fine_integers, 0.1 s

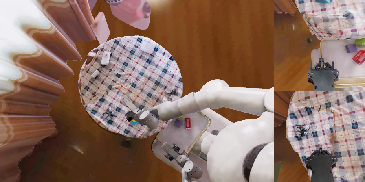R 454 82 20, 44 10 -89, -15 -97 -18, 0. L 145 136 -23, 46 -4 -89, -10 -100 0, 3. Camera 397 72 1423, 6 -9 -99, -85 -53 -1
45419,8151,2049,-29085,2898,-6653,0,14479,13594,-2287,30280,-1465,7372,339

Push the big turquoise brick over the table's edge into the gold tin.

43508,8736,1394,-29763,2227,-6211,0,14455,13603,-2302,30280,-1473,7364,0
